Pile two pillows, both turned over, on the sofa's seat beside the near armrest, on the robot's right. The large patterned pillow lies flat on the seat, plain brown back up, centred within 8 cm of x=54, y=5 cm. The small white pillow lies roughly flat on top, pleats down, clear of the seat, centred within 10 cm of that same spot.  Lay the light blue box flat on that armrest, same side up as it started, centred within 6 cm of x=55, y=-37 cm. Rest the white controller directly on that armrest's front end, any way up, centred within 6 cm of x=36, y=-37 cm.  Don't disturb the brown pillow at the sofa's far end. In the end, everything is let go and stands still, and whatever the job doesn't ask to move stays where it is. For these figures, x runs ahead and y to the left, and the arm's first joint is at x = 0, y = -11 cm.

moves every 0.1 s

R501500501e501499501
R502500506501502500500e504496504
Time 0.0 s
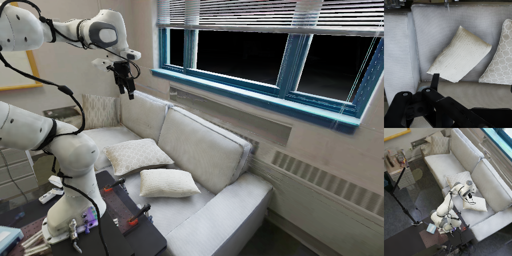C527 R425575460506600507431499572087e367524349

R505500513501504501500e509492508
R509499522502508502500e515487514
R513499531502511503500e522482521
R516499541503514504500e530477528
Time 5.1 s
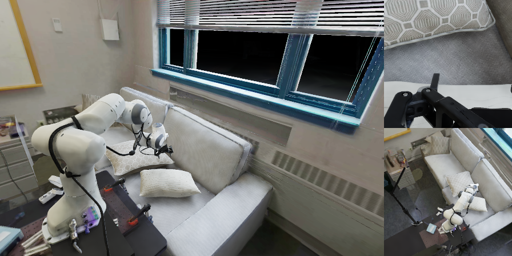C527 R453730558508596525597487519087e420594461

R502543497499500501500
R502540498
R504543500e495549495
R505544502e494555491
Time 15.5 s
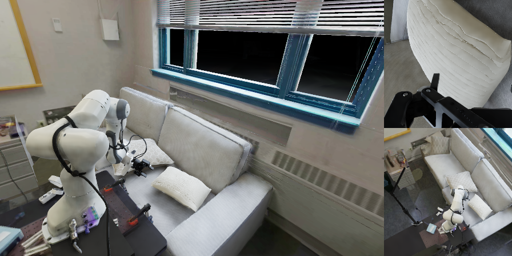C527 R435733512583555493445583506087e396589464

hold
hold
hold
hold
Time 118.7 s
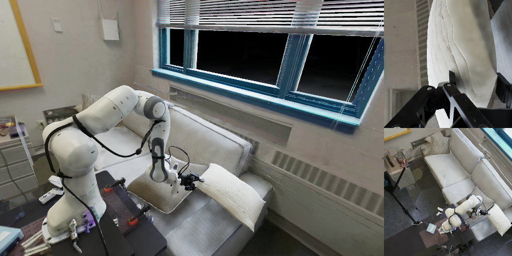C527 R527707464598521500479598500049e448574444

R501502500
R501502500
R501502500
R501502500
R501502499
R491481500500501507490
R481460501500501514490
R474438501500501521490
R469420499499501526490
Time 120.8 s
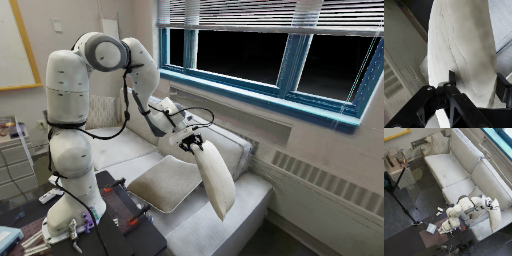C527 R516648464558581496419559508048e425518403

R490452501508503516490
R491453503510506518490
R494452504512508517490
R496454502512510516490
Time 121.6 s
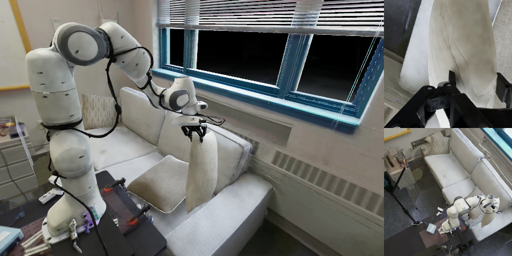C527 R512631462524597503411521539048e415513394

R505463506513514515490
R505467506514515515490
R505471505514515515490
R504476505514515515490
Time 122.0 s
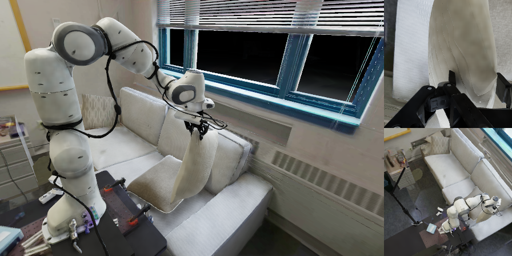C527 R511625462508599511417501556048e415513393

R504479506514515515490
R503484507515516515490
R503488507515516515490
R504492507515517515490
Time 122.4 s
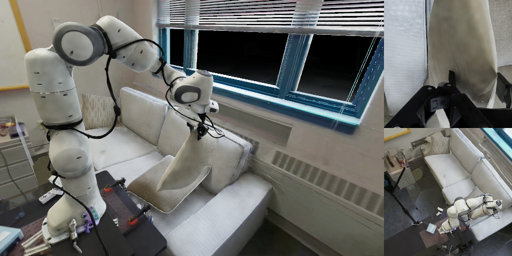C527 R509623461494597522431480569048e416513392

R504494507514517515490
R504496508515517514490
R504497508515517514490
R501502509516516514490
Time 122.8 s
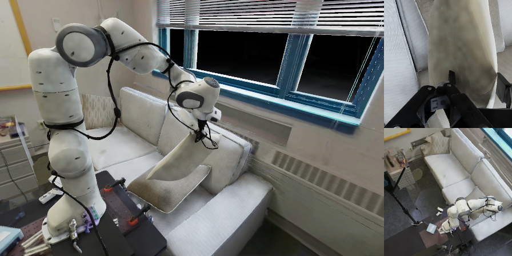C527 R507625461484592535448462576048e419514392

R499508509517514514490
R495517510519511513490
R492525510521509513490
R490531511522507511490
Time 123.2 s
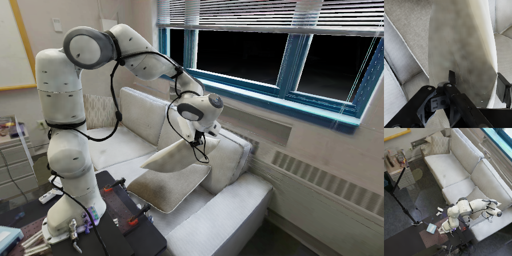C527 R502633464474582552465442574048e424516394

R490534511522506509490
R494528509518504506490
R494528510518503505490
R494527511518502504490
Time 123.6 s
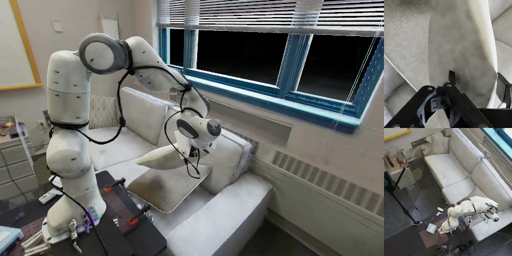C527 R497645465469569565474428564048e432519397

R493529512520502504490
R493533512520502505490
R493535512520502505490
R494536513520502505490
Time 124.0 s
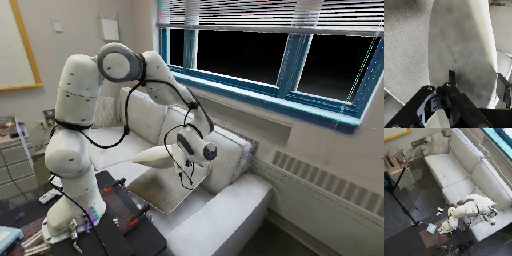C527 R490656467464555575480417552048e443526399

R495536514521503505490
R498537516521503504490
R500537516521503504490
R500538516521503504490
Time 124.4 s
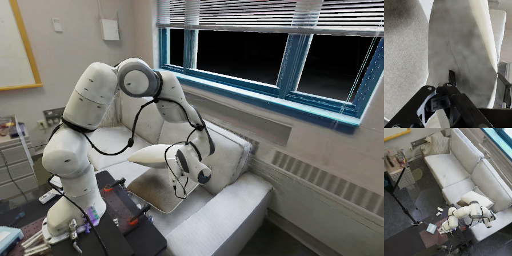C527 R484669469461539583487408537048e455537401

R500539516521503505490
R501537516521503505490
R506527514516504503490
R509523514514504502490
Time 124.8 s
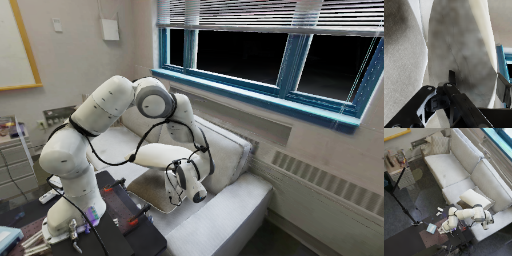C527 R479681471459523588493403523048e467552401

R511518514512504501490
R511513514511503501490
R511511513510503500490
R511510511510504500490
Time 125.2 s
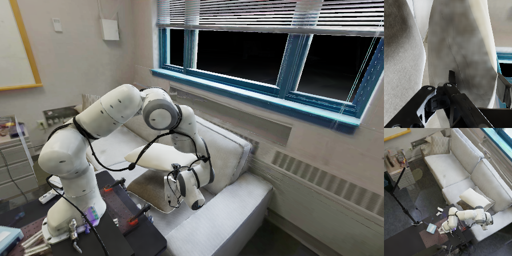C527 R478687473458516589496401516048e472562401

R511508510509504500490
R511506509508504500490
R511504508507504500490
R511503508507504500490
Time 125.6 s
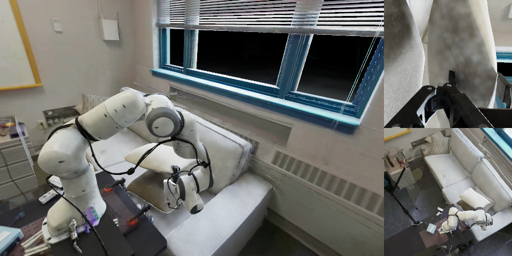C527 R477690474458512590498401513048e474567400

R511503508507504500490
R511501507507503499490
R512499506506503499490
R512497506505503499490
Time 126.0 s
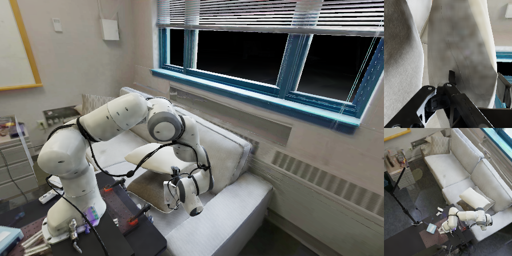C527 R477692475458510590498401510048e475571400

R512495505505503499490
R511494505504503499490
R511493504504503499490
R509495503503503499490
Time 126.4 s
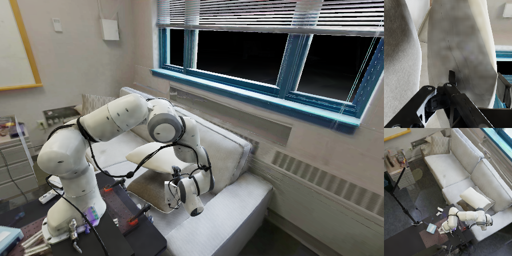C527 R478691476459508591498400508048e475571399

R507497502502503499490
R503499502
hold
hold
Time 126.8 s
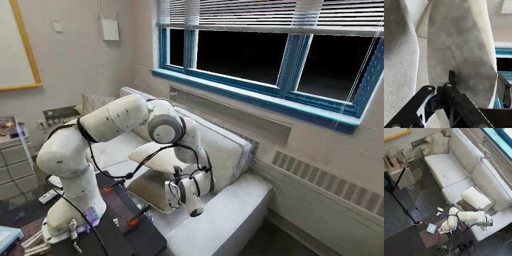C527 R480691476461507592498400506048e475572398

hold
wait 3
R498512500501499500490
R496521501
R496524501
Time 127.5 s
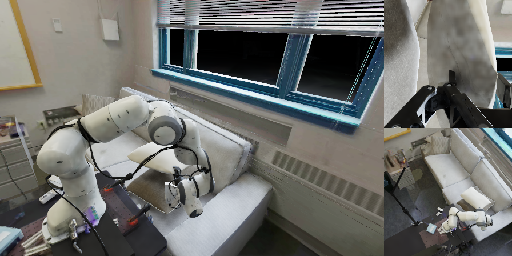C527 R479693477462506592498400506048e476574399

R497527502
R499525502
R500522502
R501517501
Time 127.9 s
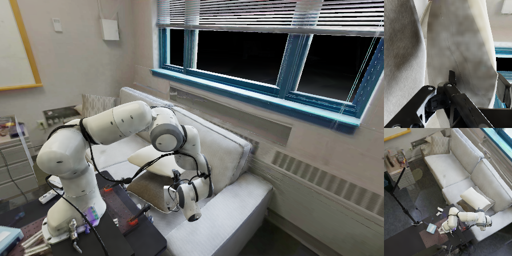C527 R478699477462506592498400505048e477580399

R501514501
R501513500
R501513500
R500513500
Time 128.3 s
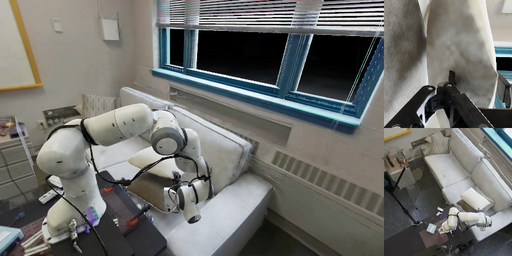C527 R479702477462505592498400505048e477583399

R500514500
R499513499
R499510499
R499507499
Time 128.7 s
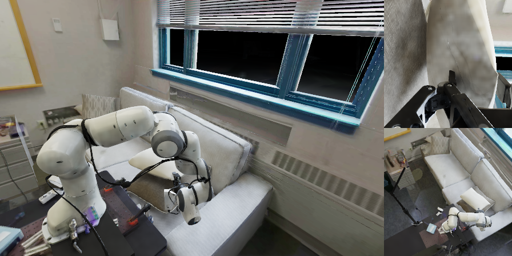C527 R479705477462505592498400505048e478586399

R500505499
R500503499
R499503499
R498502498
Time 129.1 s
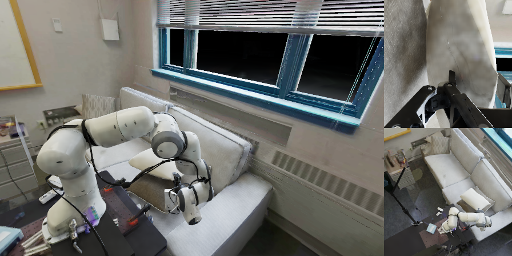C527 R479705477461505592498400505048e478587399

R498502498
R499502498
R500502499
R500502500
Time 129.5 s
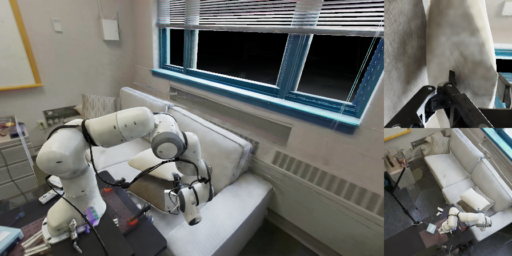C527 R479705477461505592497400504048e478587398

R500502500
R500502500
hold
hold
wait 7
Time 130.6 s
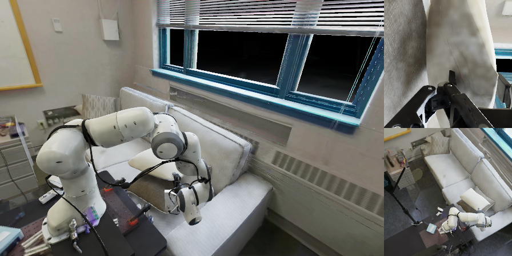C527 R479705477461505592498400505048e478587398

R500501500500500500539
R500501500500500500539
R500501500500500500539
R500501500500500500538
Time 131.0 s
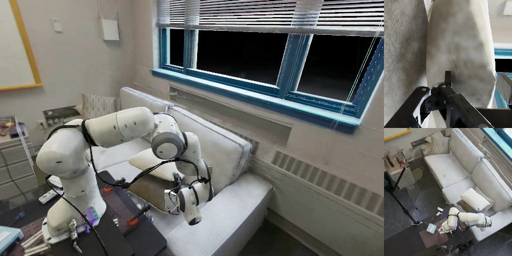C527 R479706477461506592498400506063e478587398

R499500500501500500528
R499499500501500501519
R500499500501500501510
hold
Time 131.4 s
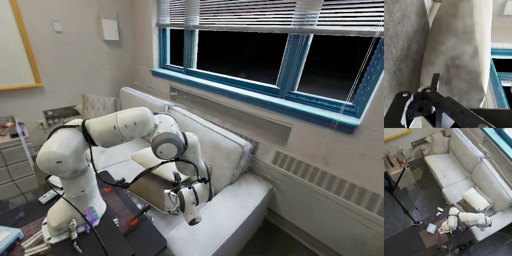C527 R479706477461506592498400506087e478587398

hold
R500498500
R500498500
R500498500
R500498500
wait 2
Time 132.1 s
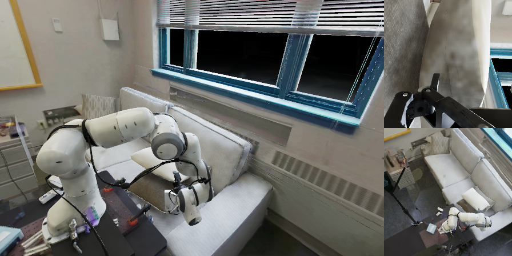C527 R479706477461505592498400505086e478587398

hold
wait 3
R505500488
R509500477
R514500467
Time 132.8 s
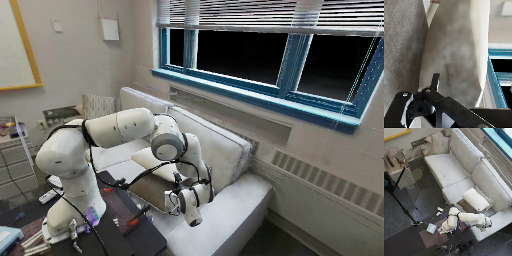C527 R480705474460505592498400505087e478587396

R516500462
R515495462498501499500
R513491466497501498500
R506473474492500496500
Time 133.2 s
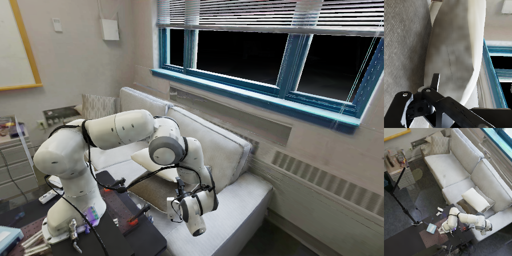C527 R485705463462506592498400505087e479585391

R501456480487499494500
R495438484482499493500
R490427486477499491500
R485422485474499490500
